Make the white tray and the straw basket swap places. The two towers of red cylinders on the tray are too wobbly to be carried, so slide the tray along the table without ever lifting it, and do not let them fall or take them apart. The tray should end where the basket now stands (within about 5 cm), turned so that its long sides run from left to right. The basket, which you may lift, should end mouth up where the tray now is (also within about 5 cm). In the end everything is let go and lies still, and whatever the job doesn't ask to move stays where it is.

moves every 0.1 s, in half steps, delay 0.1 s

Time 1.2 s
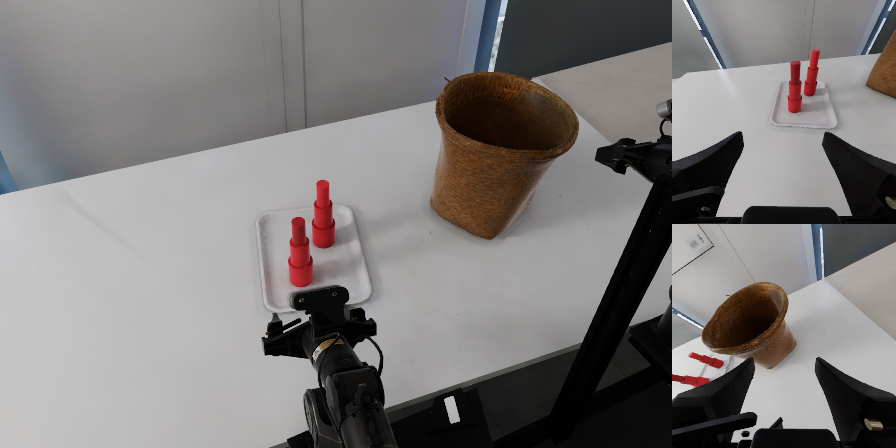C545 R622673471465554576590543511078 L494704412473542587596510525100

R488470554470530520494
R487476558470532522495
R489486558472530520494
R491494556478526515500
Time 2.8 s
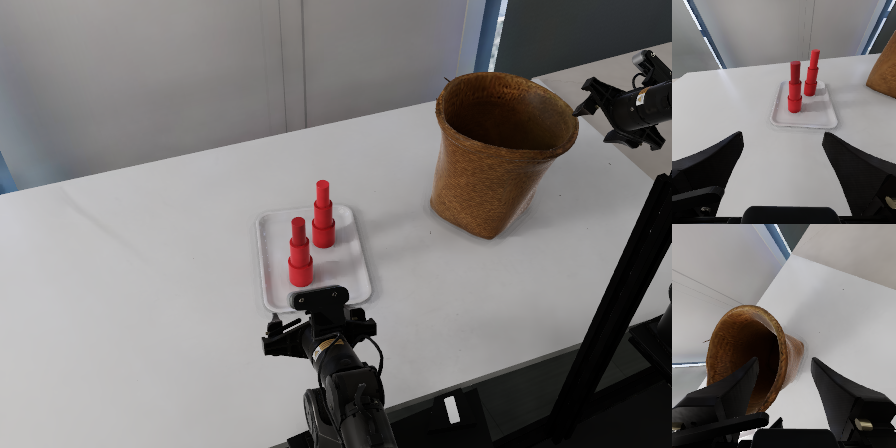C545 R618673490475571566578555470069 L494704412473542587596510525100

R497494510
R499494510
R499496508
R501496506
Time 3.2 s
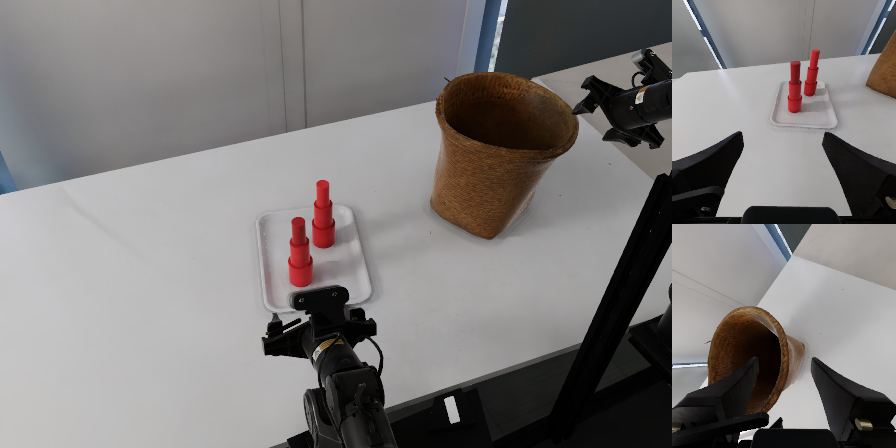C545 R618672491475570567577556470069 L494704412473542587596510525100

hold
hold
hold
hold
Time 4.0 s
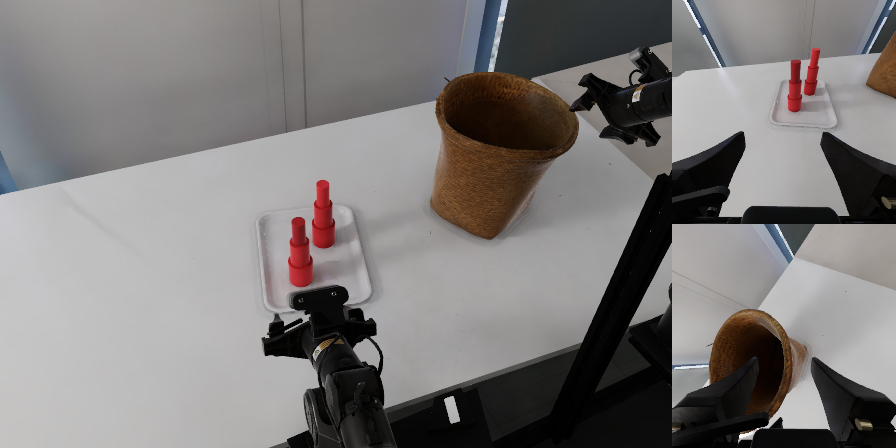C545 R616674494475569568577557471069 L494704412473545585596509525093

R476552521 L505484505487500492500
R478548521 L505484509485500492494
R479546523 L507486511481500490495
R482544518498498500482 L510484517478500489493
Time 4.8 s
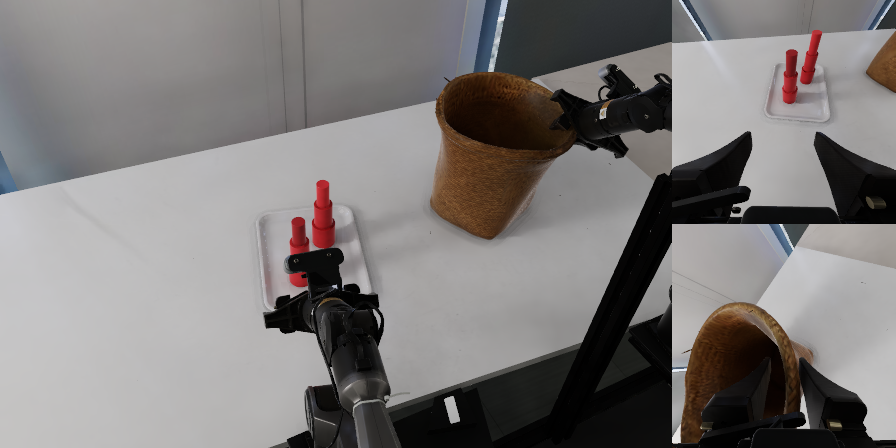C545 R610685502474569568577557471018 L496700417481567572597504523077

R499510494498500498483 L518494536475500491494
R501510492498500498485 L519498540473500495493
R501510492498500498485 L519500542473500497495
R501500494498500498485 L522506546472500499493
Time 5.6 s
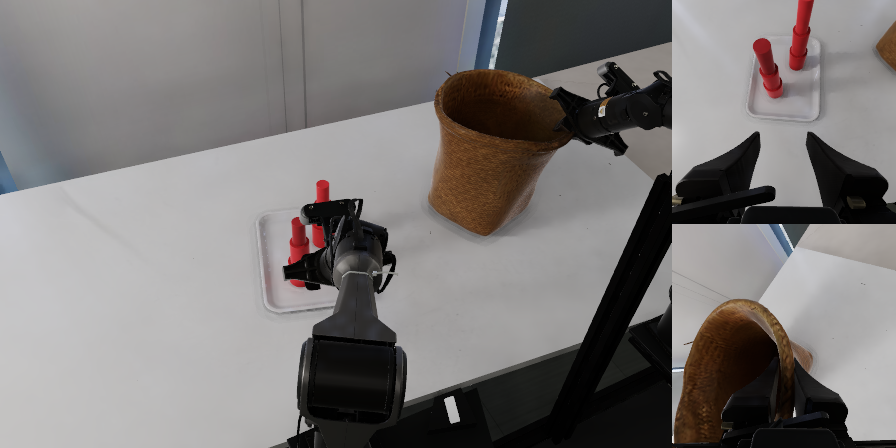C545 R610683502476571566578554470016 L504703432484587547598506520057

R452434554502496504490 L530526545479500507495
R450440556505496505490 L525522537483500506500
R449450559505494505490 L524524535485500508495
R445456561505494505490 L524528535485502508495
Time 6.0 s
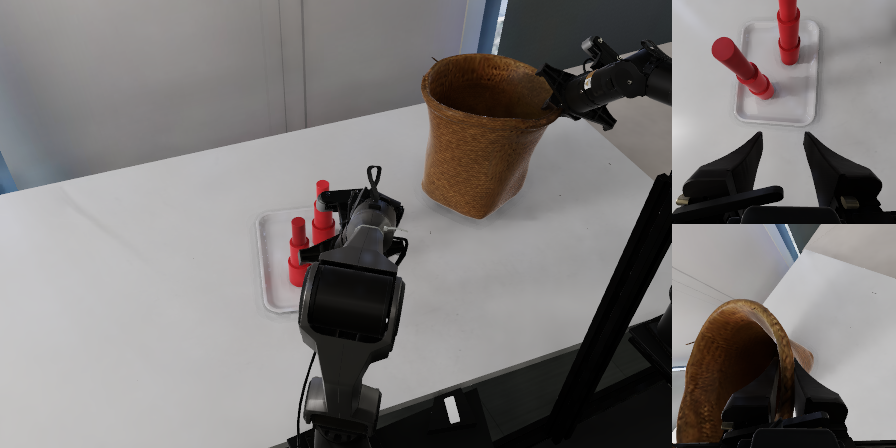C545 R603676511475572565580553471016 L509708439482591537597512519050

R447460559505494505490 L524528533487500508500
R445462561505496507490 L524530533487500508494
R443464565505496507490 L524532533487500510494
R445466561505496507490 L522530530489502509500
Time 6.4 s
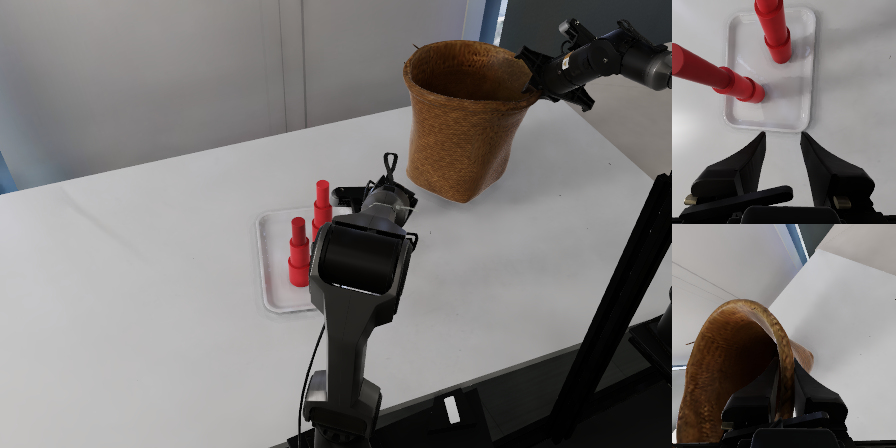C545 R595675522474572564581553473016 L513713444479593530597517517043

R445466561505494505490 L522534530489502509495
R443468563505494505490 L522536530491502509495
R445468559505494507490 L520534528491500509500
R450468552505496507490 L515532526493500507495
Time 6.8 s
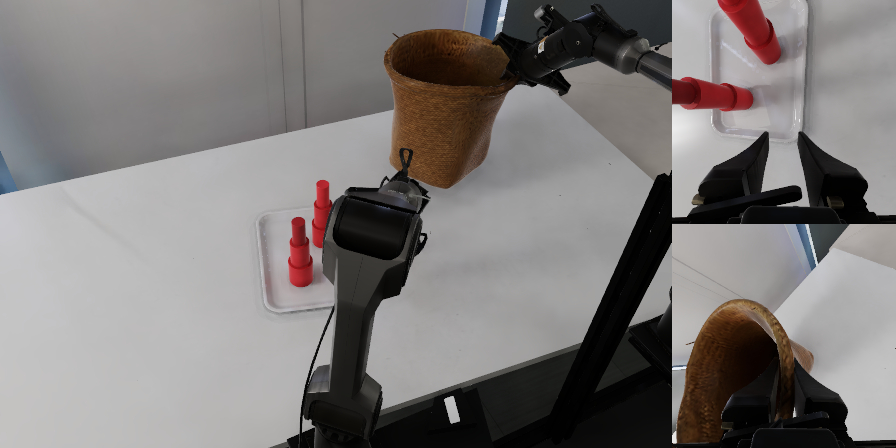C545 R587674533472573563582552476016 L517719449475593526597522515038

R457468544505496507490 L511528523495500507495
R462468535505496507490 L506526519497500506500
R467468528507496507490 L506520517
R473468523507498507490 L506516515498502504500
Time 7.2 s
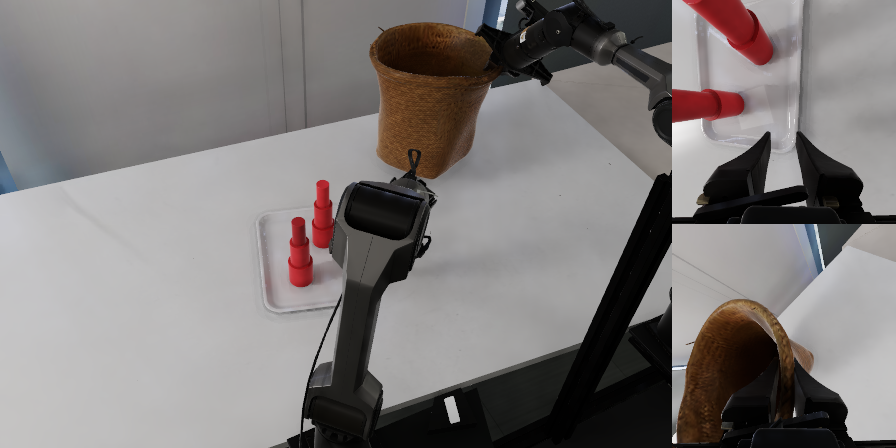C545 R582675540471573562582552477016 L517724452472593522596525514034

R476466519507498507490 L508512513
R480466515505498507490 L506512515498502502495
R481466512505498505490 L504512516500500502495
R481466512505498505490 L502512518
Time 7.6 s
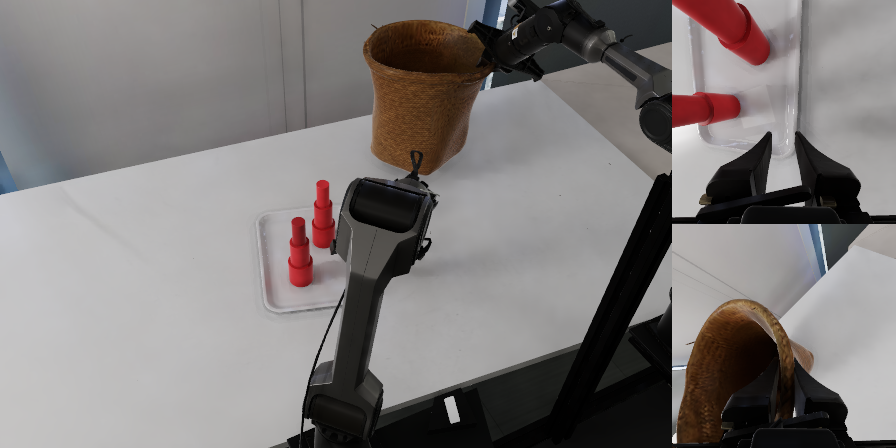C545 R579675543470573561582552477016 L518727453471593521595526514029

R481468512507498507490 L502512518
R483466510507498507490 L502508516
R487466506507498507490 L503504512
R488464503507500507490 L501500510
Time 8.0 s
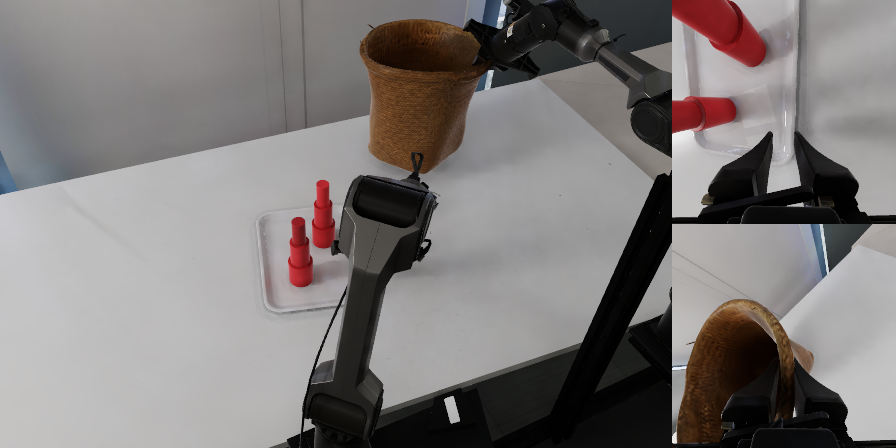C545 R578675545470573561583552478016 L518728454471593521595527513029

R490464499507500507490 L501498510
R490464499505500507490 L501498508
R490466499505500507490 L501498508
R492466499507500507490 L501500506
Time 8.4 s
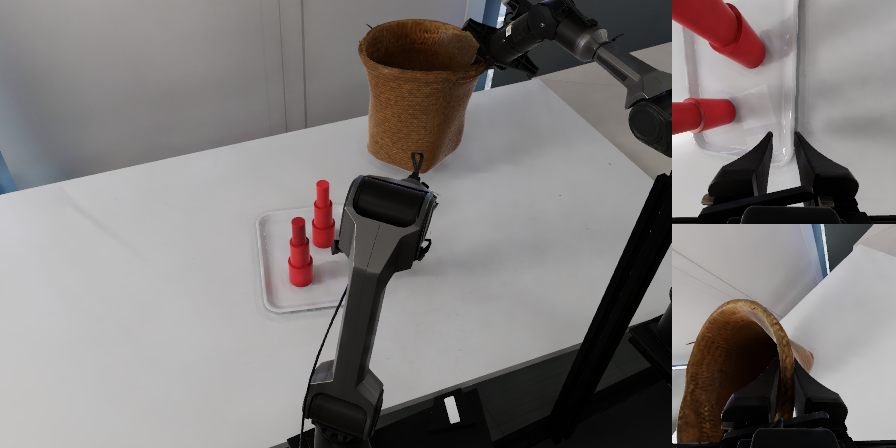C545 R577675545470573561583552478016 L518728455471593521595527513029

R494472501505500507490 L500500504
R494476499505500505490
R496478500505500505490
R498484500
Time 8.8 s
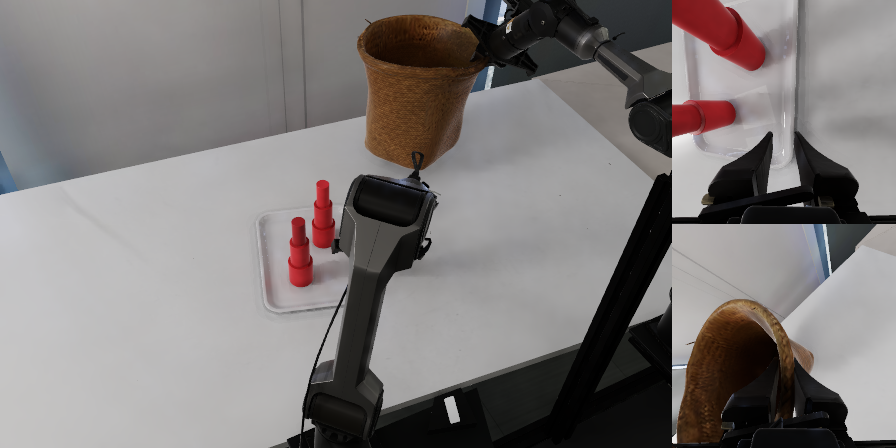C545 R577673544469572562582554479016 L518728455471593522595527513029

R498490502
R500496502
hold
hold
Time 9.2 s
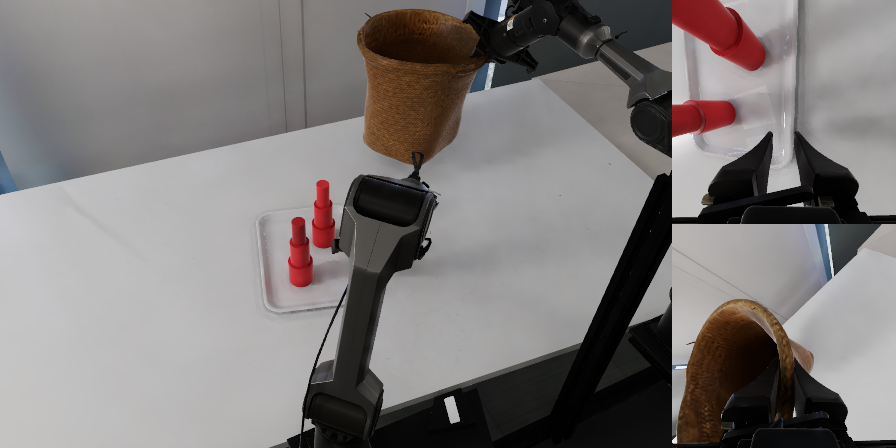C545 R576671545468571563581555480016 L518728455471593522595527513029

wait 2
L502512502
L504526503
L504538503
L504542502
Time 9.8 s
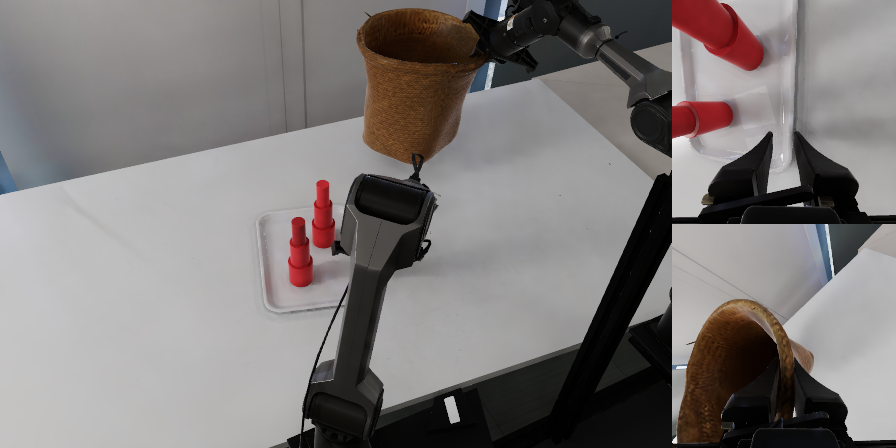C545 R576671545468571563581555480016 L518731456471593522595527514029

L500538498498502500494
L497536492496502500494
L497532490496502500492
L496532484494500501494
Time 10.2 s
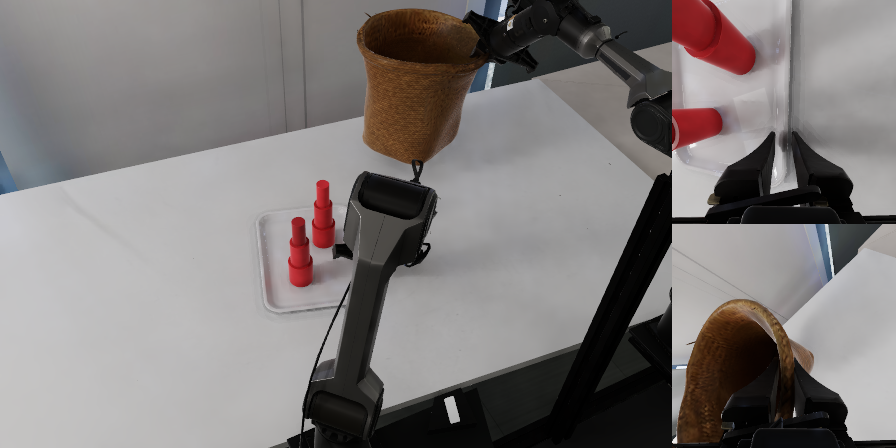C545 R576671545468571563581555480016 L519734459472593525596526514020

L498532480492500501493
L497530478492500501500
L497530478492500501500
L500532480492500501500
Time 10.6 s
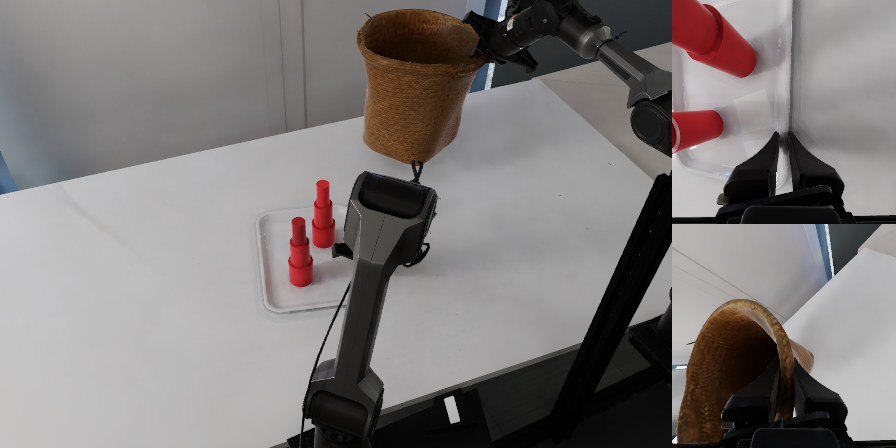C545 R576671545468571563581555480016 L518734459471592525595527514014

L499532478492500499500
L499530478492500499500
L503526477492502499486
L507526477492504499486
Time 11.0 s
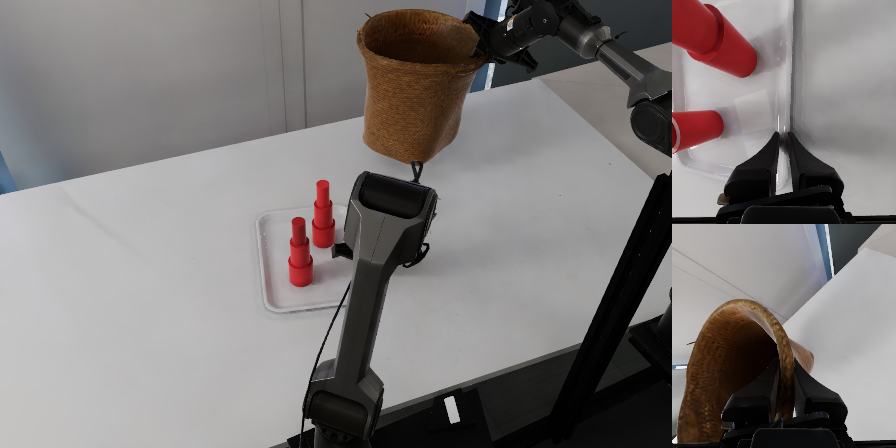C545 R576671545468571563581555480016 L518734459470592525595527514013

L515524478492508499489
L521524477492512499489
L534522478492518499489
L546522478492522499490
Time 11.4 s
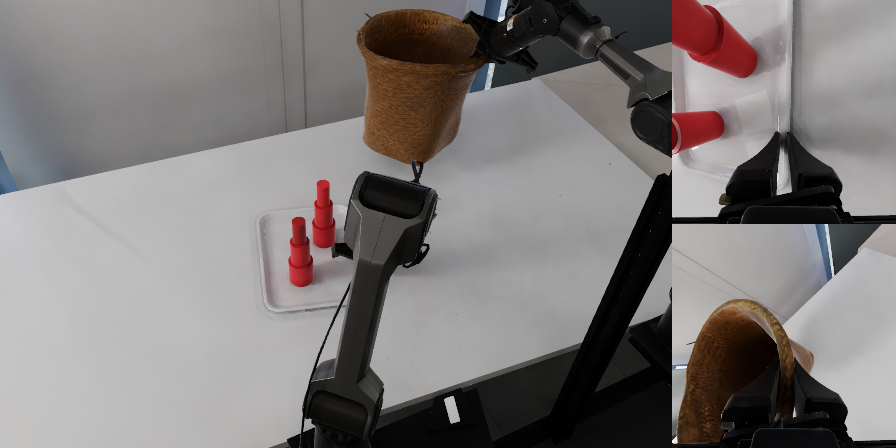C545 R576671545468571563581555480016 L519734459470592525595528512012

L558522479492528499490
L564522482494532497490
L569522484494536497490
L573520487495536495490
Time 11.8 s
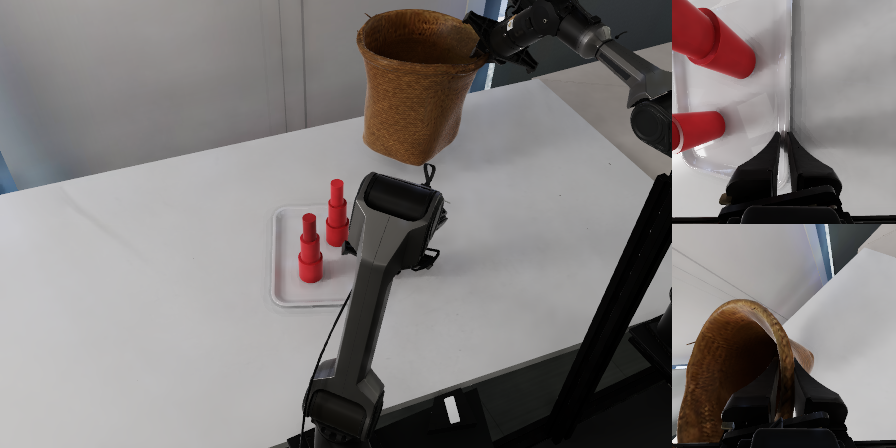C545 R576671545468571563581555480016 L524734458472592527595530499012

L575520491495538495490
L578520493495538493490
L580516494497538492490
L590520497497544490490
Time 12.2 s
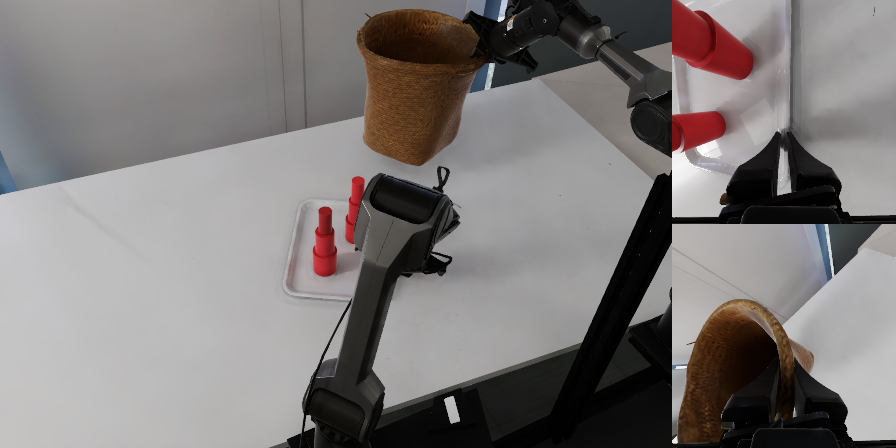C545 R576671545468571563581555480016 L529734458474592530594531487012

L595518501497548492490
L589514501497544490490
L577514501497540492490
L570514499497538494490
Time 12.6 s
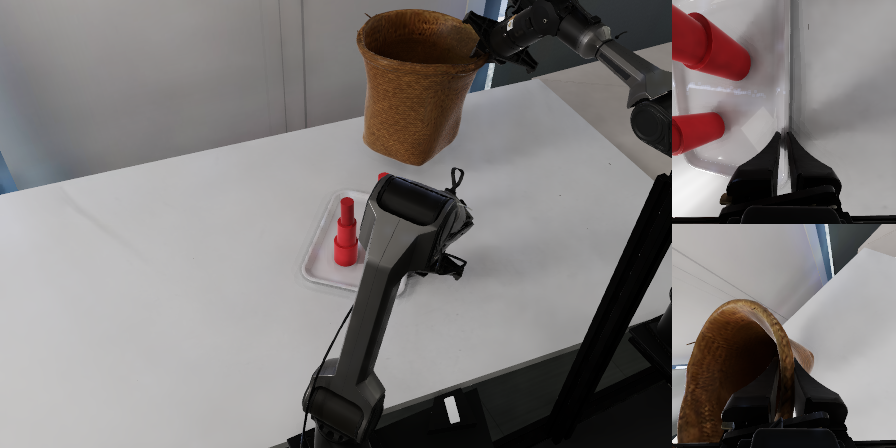C545 R576671545468571563581555480016 L540734459483593534589529466012

L569512502497538494490
L567512502495538495490
L565512504496538497490
L563510504498538496490
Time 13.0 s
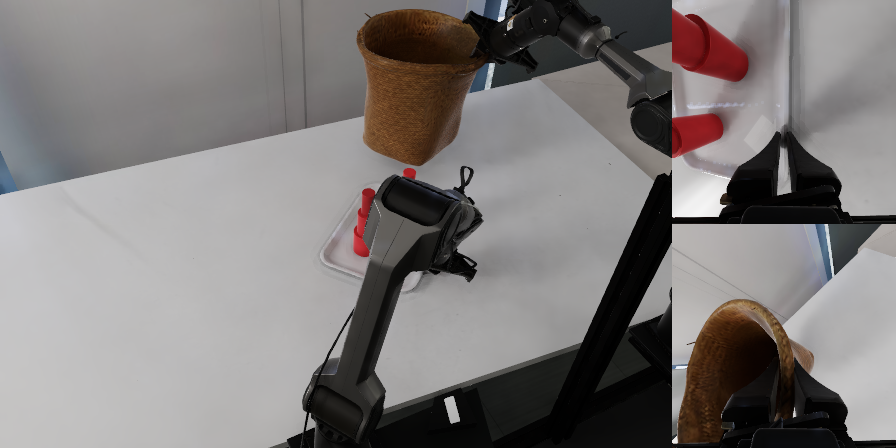C545 R576671545468571563581555480016 L548734461490593535583528451012

L563510504498538496490
L561514507498538498490
L560516511498536498490
L558520513498536498490
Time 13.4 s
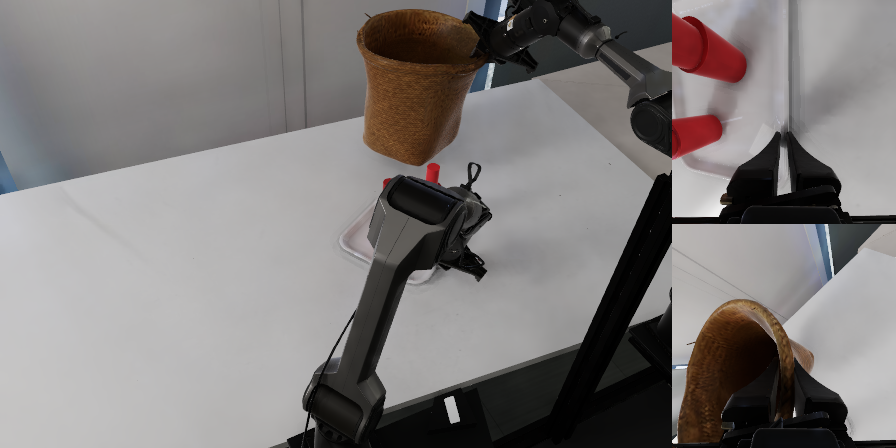C545 R576671545468571563581555480016 L555734464497593537573527437011

L556520513496536498490
L556522511496538498490
L553520508494538501490
L549524508494536501490
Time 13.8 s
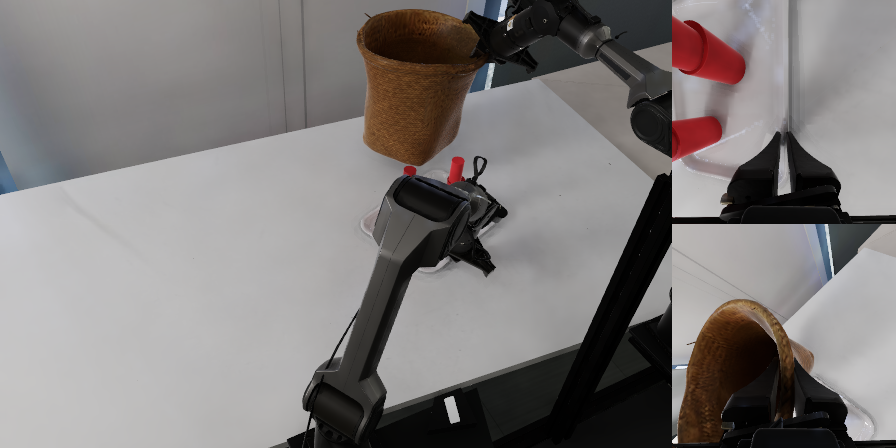C545 R576671545468571563581555480016 L563733469505593537561527425011

L548526510494534503490
L545522507494534503491
L530522496492524503491
L525526493490522503491
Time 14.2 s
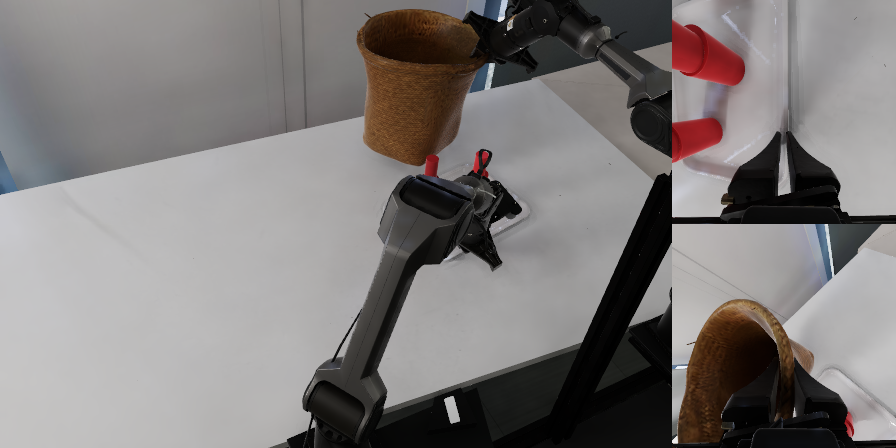C545 R576671545468571563581555480016 L570733474511592537548527417010

L523526493490520503491
L522528495491520505491
L515528490491516505491
L511532489491514505491
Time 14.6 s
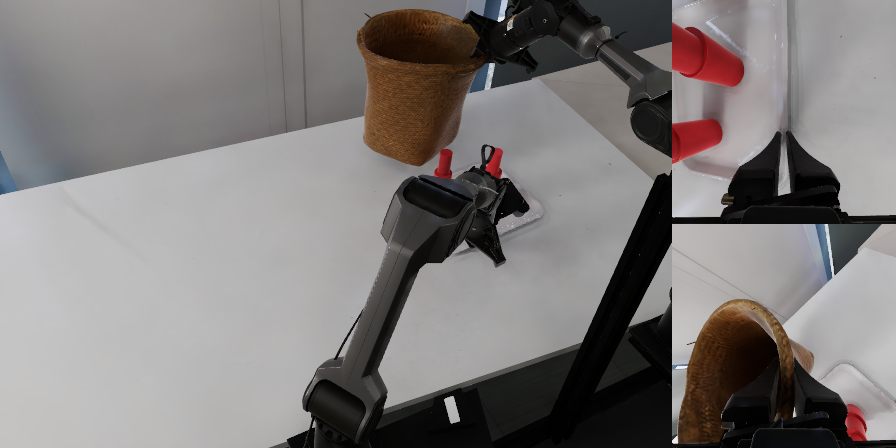C545 R576671545468571563581555480016 L574733477515592536540528413010

L511534489489512505491
L511532489489512505491
L508534485489510505491
L504532481489510505491
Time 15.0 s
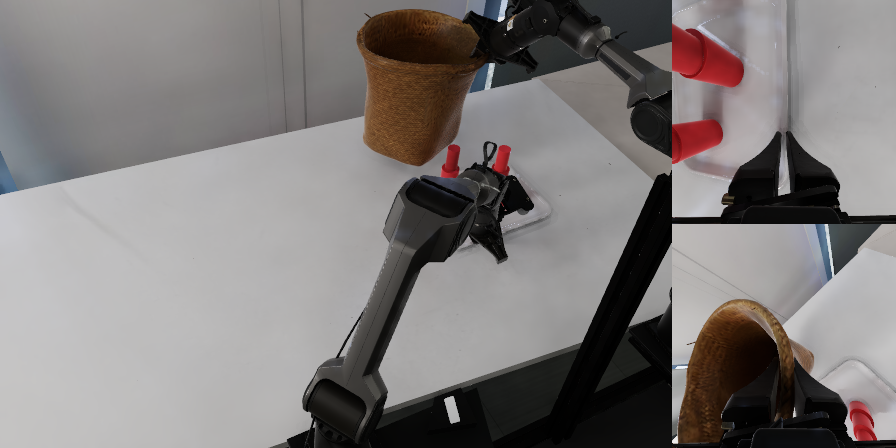C545 R576671545468571563581555480016 L576733479517592536536528411010

L502532480489510505491
L499532478489508505491
L499532474489506505491
L497530474487504506491
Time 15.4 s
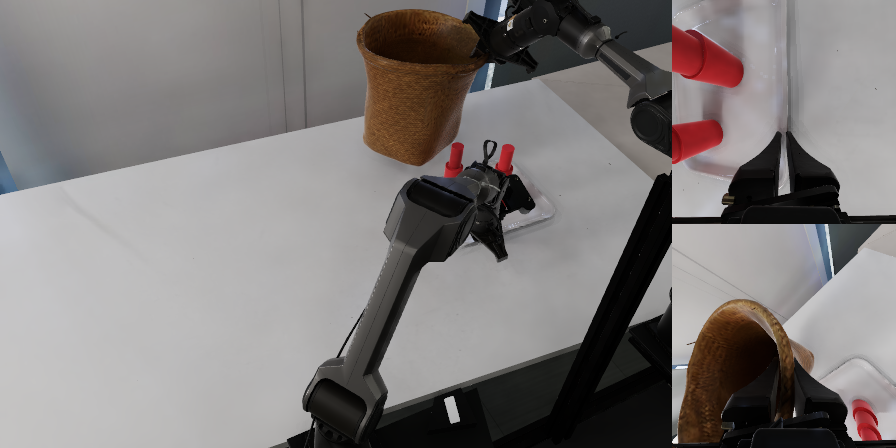C545 R576671545468571563581555480016 L577733480518592536533529410010

L497530472487504506491
L500500500500500500491
hold
hold
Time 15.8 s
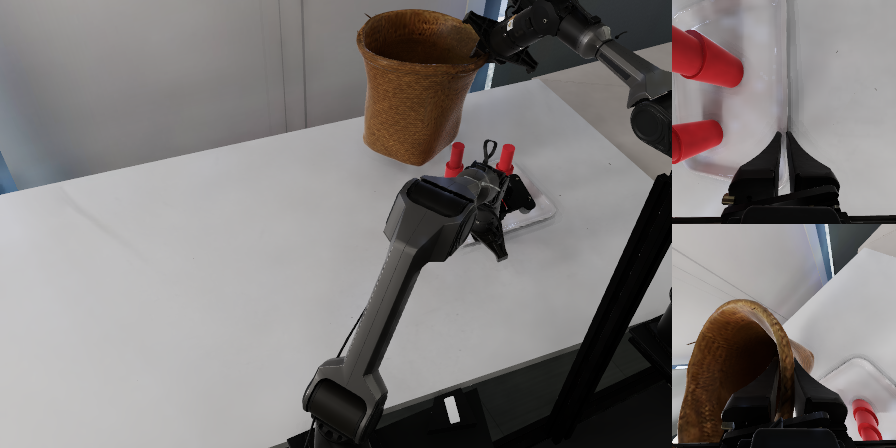C545 R576671545468571563581555480016 L577733480518592536533529410010

L500504496
L500504496
L500504496
L500504496
L500504496
L500502496
L500502496
L500502498
hold
L500504498
L500502498
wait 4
R492500497 L498500496498500500514
R485500492500496500490 L498496496
R463498480500492500490 L497486494498500500505
R444498471500488500490 L497472494
R431498462500484500490 L495460489500500500506
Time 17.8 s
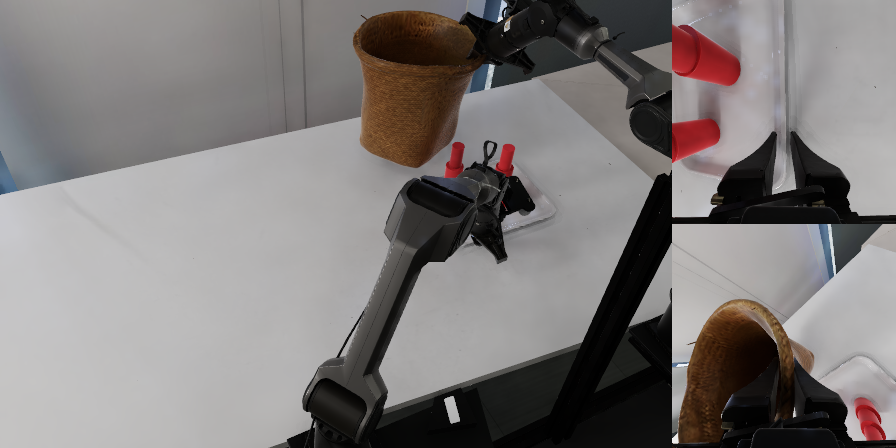C545 R572671542465571562581555482016 L577734479517592534533528410019

R424500457500482500490 L492448487500500500508
R433504460500484498490 L495442489
R432508456500484498490 L490428483505498495500
R432510454498484496490 L483420474505496493500
